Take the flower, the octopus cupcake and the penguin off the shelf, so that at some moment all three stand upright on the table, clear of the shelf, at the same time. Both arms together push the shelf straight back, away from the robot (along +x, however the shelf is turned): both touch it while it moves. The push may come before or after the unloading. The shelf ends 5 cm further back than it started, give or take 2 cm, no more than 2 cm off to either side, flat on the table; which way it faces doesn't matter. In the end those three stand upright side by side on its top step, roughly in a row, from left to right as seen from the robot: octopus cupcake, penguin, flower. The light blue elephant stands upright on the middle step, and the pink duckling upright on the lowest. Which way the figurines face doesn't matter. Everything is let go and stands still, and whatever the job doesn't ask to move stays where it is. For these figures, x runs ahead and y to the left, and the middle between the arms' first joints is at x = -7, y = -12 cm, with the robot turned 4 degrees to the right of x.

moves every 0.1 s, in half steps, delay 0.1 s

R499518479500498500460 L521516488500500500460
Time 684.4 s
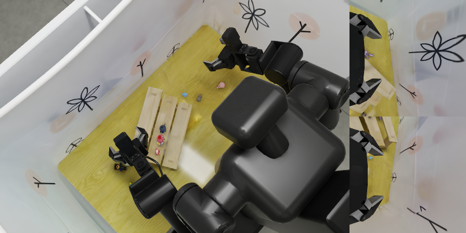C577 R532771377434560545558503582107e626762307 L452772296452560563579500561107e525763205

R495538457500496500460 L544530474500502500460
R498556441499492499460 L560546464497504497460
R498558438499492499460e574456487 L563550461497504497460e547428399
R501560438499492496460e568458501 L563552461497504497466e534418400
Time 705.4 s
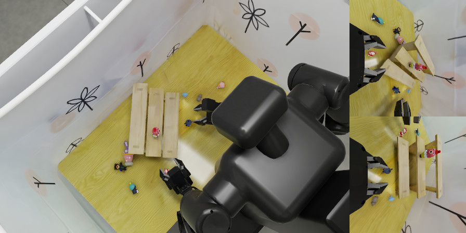C577 R522817325430571505507500600044e640755307 L492810273454562564581500558061e537729169

R514506570501506501500 L492450555
R509506569503508503500 L491452556503496500500
R505508565501508504500 L491456554
R502506557501506504500 L491460551501498501500
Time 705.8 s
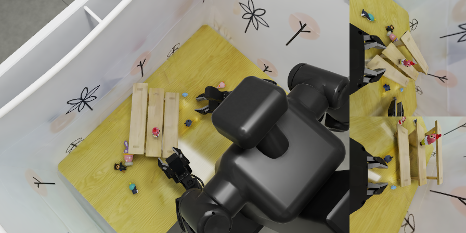C577 R524819338429570509512500599044e641755309 L491802283453562562580500560061e537734172

R501504544 L491470539
R495506532501502501500 L490480535
R491508525 L490490530501498499500
R490506521500502503500 L491494525
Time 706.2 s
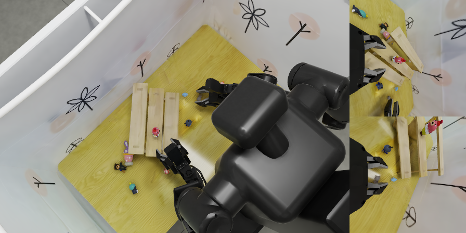C577 R525821346428569511515500599044e640756311 L489797291452562562579501561061e537740177

R488504517 L493492521
R491504514 L494494517
R491502511 L496496515
R491502511 L494496514
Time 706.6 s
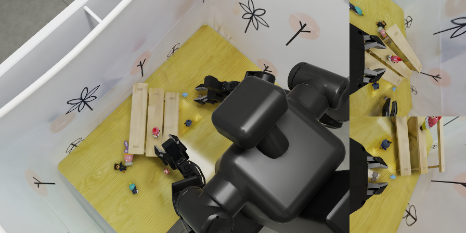C577 R523823349428568512516500599044e638757313 L488796294452562562579500561061e537744180

R493502510500502503500 L494498514
R491502511 L494498514
R494502506 L498498510
R494498503 Le489502500
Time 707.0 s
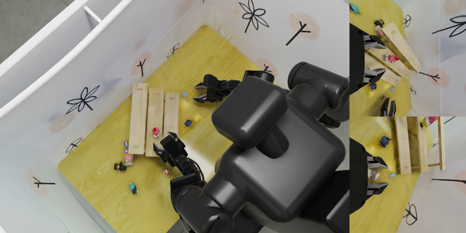C577 R523824351428568512517500599044e637757313 L487796297452562562579500561061e536746183

R496496501 Le489500497
R496496501
R496496501
R497498500
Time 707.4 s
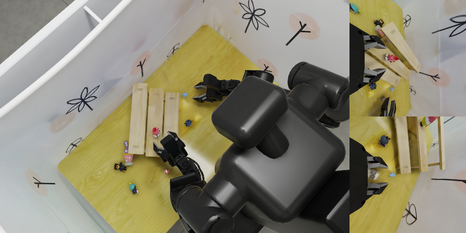C577 R522824351428568512517500599044e637758313 L487796297452562562579500561061e535747183

hold
hold
hold
R483514503500500500495 L489514511500498500495
R467528504500500500495 L478528524500498500495
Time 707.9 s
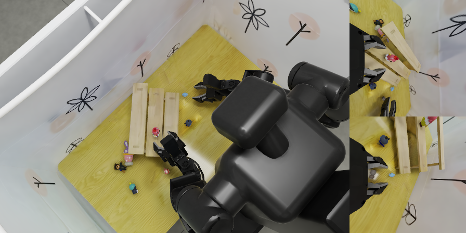C577 R522824352427568512517500599043e636758313 L486796297452562562579500561061e535747183

R456534504500500500494 L473532535501500501494
R453536506500500500494 L470532538501500501494
R462528506500500500495 L474524531501500501495
R472520505 L481516524e473520521
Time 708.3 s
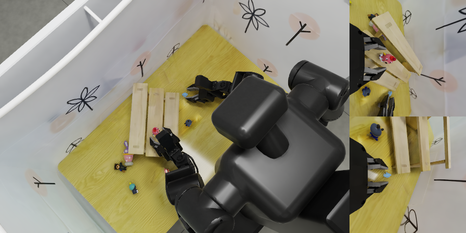C577 R514831353428568512517501599036e628762315 L481803303452562562579500562054e532753189

R483514503e487504521 L488512517e473514512
R487512501e494502523 L490508513
R496508501501498499495 L494504506500500500495
R500502500501500499495 L499500501500500500495
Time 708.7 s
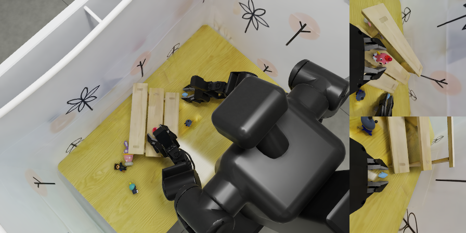C577 R510834353427568512517501599034e625763318 L479805306451562562579500561051e529756192

R501500499501500499494 L500500500500500500494
R501502499500500500494 L500500500500500500494
R501502499500500500494 L500500500500500500494
R503502500500500500494 L500500500500500500494
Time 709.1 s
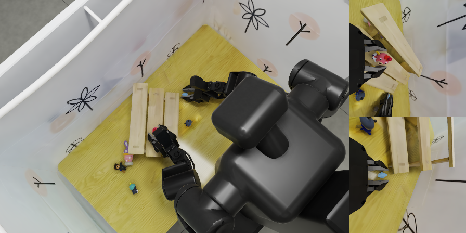C577 R510834353427568512517500599027e624763318 L479805306451562562579500561044e529756192

R503502500500500500494 L500500500500500500494
R501502499500500500494 L500500500500500500494
R501502499500500500494 L500500500500500500494
R500500500500500500494 L500500500500500500494
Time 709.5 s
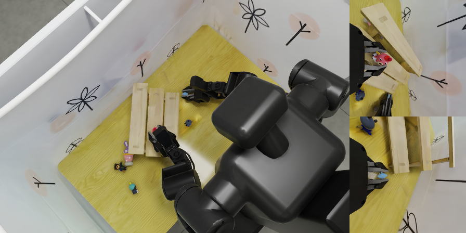C577 R510834353427568512517500599020e624763318 L479805306451562562579500561037e529756192

R500500500500500500494 L500500500500500500494
R500500500500500500495 L500500500500500500494
R500500500500500500495 L500500500500500500495
R500500500500500500507 L500500500500500500495
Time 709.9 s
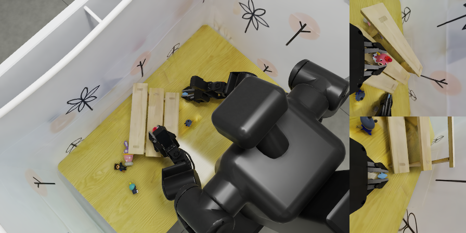C577 R510834353427568512517500599019e625763318 L479805306451562562579500561034e529756192

R500492500 L500492500500500500507
R500482500 L500482500
R507468499 L506468500
R517460500 L513460499
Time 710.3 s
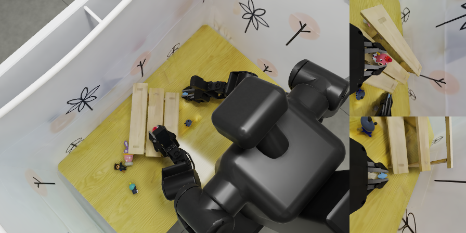C577 R510831353427568512517501599019e626763318 L479803306451562562579501561034e529756192

R520460500 L517460500e494496494
R520464497e528488506 L520464500e492498494
R513478499e518492507 L511478500
R504494501 L504492501
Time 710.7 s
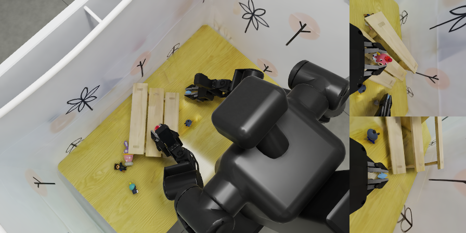C577 R514824352427568512517501598019e630761318 L482796306451562562579500562034e528755191

hold
hold
R483476494500498500500 L496490476
R466452485500496500500 L489480452499498499500
R456442484 L488478447
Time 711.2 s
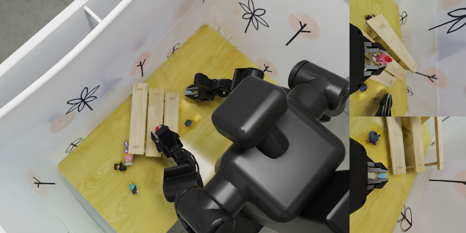C577 R513822351428569511516501599019e630761319 L482794303452562562579500562034e528753188

R451446484501494501500 L488486445
R447448482501492501500 L487492438500498500500
R438440482501492504500 L486494430
R458460485 L492498452
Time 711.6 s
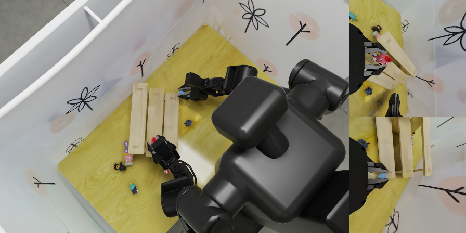C577 R504812348428569509512500599019e623763322 L479791292451561562578500563034e530744179

R452466488500494503500 L492512455497496500500
R441468485500494500500 L488520447
R427460485500492503500 L488530436497496500500
R448470489500494503500e457504525 L494522453
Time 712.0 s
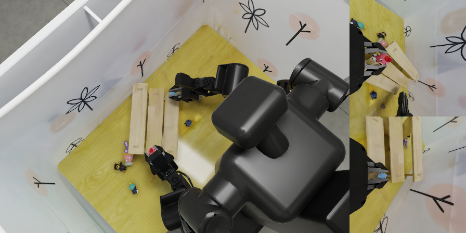C577 R494806345428569506508500600019e614766324 L476792283449561561577500564034e532736172

R452486494 L495534457e500472483
R446498493501496501500 L491546456500498500500e502478487
R441498488 L491558450
R459504492 L492560455497496500500
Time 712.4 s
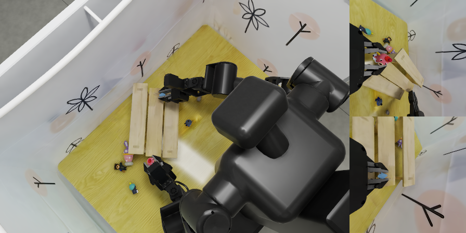C577 R484804343427568504505500600019e605767328 L475800274449561560576500565034e533730169

R477510497501498501500e486496520 L489562457
R489516500e495496524 L494562462499496499500
R493512504 L491562464
R494508500 L491564467500496500500
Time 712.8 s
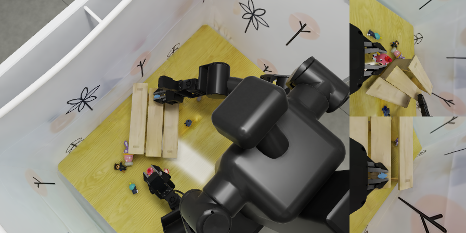C577 R480807342427568503505500600019e601766330 L473812266447562558574500567034e534730169

R496504501 L492562469
R496502501500500500518 L493560473
R497500500500500500518 L492560477500498500500
R504488499500498500513e507496518 L495546489
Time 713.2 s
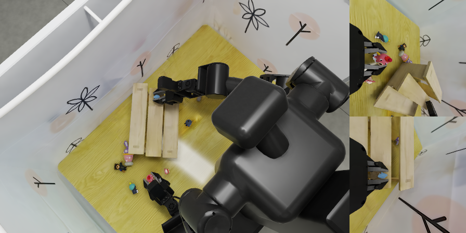C577 R480808342427568503504500600028e601766331 L472825259447562557573500568034e535734172

R510478499e511494523 L497532497
R518462505 L497518503
R525452500 L497512503
R530448502 L499504504501498501517
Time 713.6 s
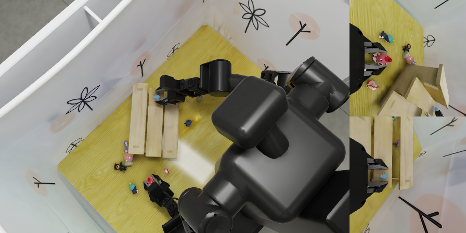C577 R482803342427568502503500600036e603766333 L471831258446562557573500569034e535737174

R530452502 L500500503501498501517
R537468484500502503516 L506492494500500500512
R543484470500502503516 L509486489
R544496463499500499511 L510486487
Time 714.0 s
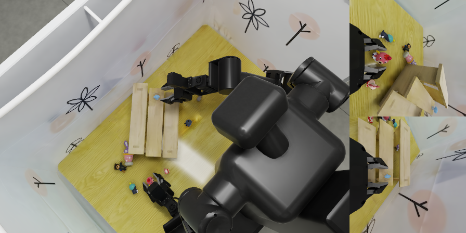C577 R489795340426567503504500600045e608765332 L472830258446562557572500569050e536737174

R524498479e523496498 L506492492
R519496485e518496502 L506490492
R519494485 L507486490
R520494481 L509486489
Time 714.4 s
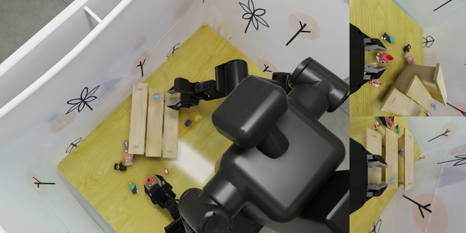C577 R495794335427568503504500600051e614765330 L474828256446562557572500569050e536735173

R517498483 L507490490
R516498488 L506492492
R513498490 L504492493
R511498492 L503492494
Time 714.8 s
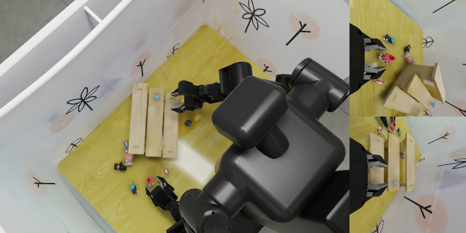C577 R498793332426568503504500600051e617764329 L475827254446562557572500569050e537732171

R509498492 L503492494
R510498490 L503492494
R509500492 L503494494e511494500
R504500496 L500496497e510498502
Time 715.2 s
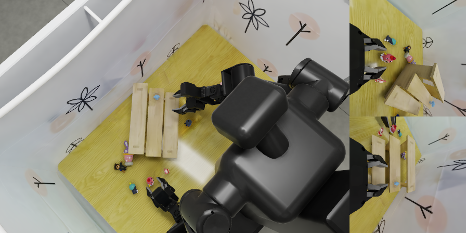C577 R500793331427568503504500600051e619764328 L476825254446562557573500569050e538731170

hold
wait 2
R500498503e503500500
R501502507e504498499
R503504517504500501500e509498497
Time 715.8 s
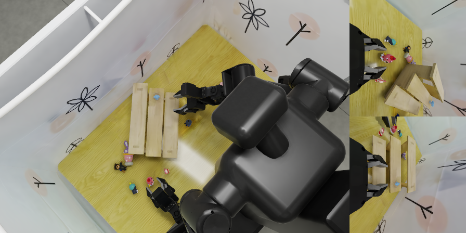C577 R500793331427568503504500600051e619764328 L476825253446562557572500569050e539730171

R504506527506500500500e510498496
R508510531506498500500e511498495
R511512540508498500500e517496492
R518516541510496499500e519496490
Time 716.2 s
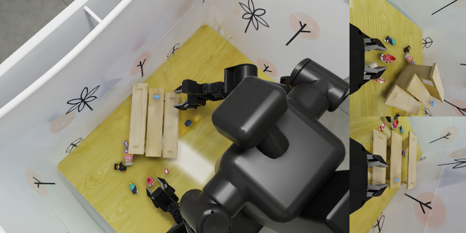C577 R501794337426567505503495600051e621764327 L476825253446562557572500569050e539730171

R523516544510494496500e519494490
R530520546513492493500e520494489
R535520547514492492500e520494489
R543524542514490489500e523492489
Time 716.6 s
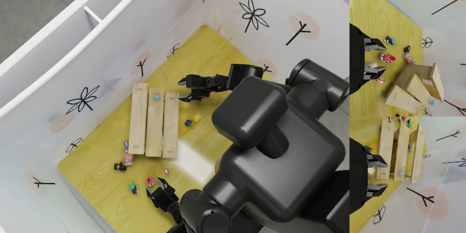C577 R506797346427568508497486599051e625763325 L476825253446562557572500569050e539730171

R550526540516488485500e523492489
R559530538516486479500e521492488
R563530534516486476500e520492489
R569530531515486472500e520492489
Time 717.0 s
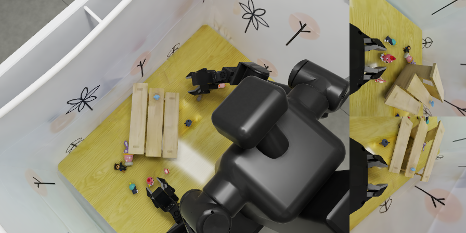C577 R516801354435576510485475596051e629761322 L476825253446562557572500569050e539730171

R576530527513486471500e520492489
R579530524512486469500e523490489
R583530520510488465500e519490490
R580526520509492466500e517492492
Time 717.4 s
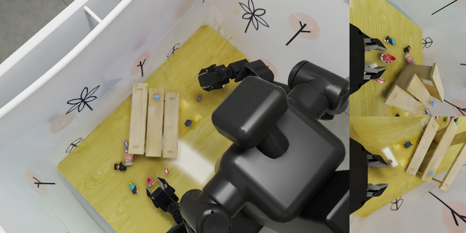C577 R532807360453587512469471590051e633759320 L476825253446562557572500569050e539730171

R576522515508492468500e517492492
R573518512506494469500e516492493
R565514510505496473500e513492493
R554510509505496479500e511494495
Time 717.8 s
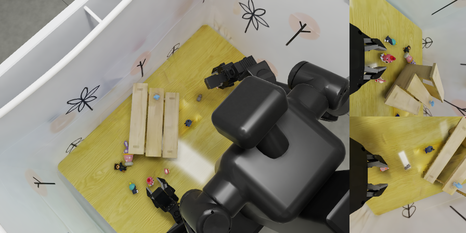C577 R547811363473595515458474587051e636758319 L476825253446562557572500569050e539730171

R540508506503498483500e507496496
R525506503502500490500e504498499
R510502502e501498499
R504502501
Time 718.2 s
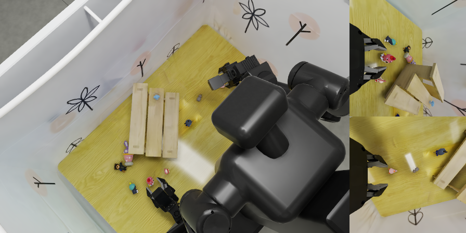C577 R554812364482597517454477586051e637757318 L476825253446562557572500569050e539730171

hold
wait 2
R501524499493502493495
R501548499489502489495
R496562501483504483494
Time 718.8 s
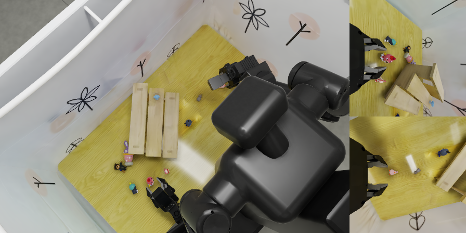C577 R555815364485598514454481587049e635758319 L476825253446562557572500569050e539730171

R496568501481506477495
R491540506490504487500
R491538503493502493500 L493514507
R497554500489502489500 L486530514
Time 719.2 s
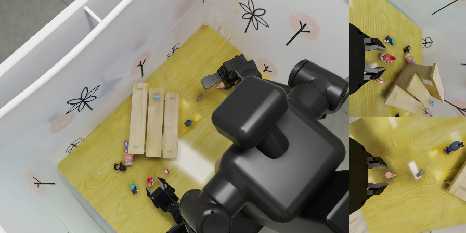C577 R555827364498600504455495589044e627762322 L476826253446562557572500569050e539731171

R497550500493502493500 L480530519
R494534500 L481522521
R497524497e498498513 L486514517
R499516499e501498516 L490510513
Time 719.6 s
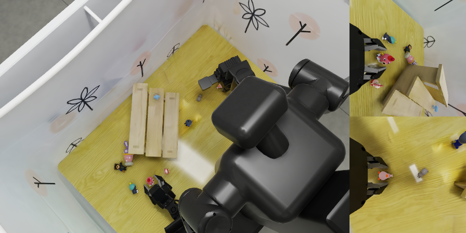C577 R554835363501600500456501590044e623763323 L473831256446562556572501569050e537736174

R499506504500498500495 L493506507500500500495
R499502501500500500495 L499502504501500499495
R500500503500500500494 L501500501501500499494
R499500501500500500494 L500500500500500500494
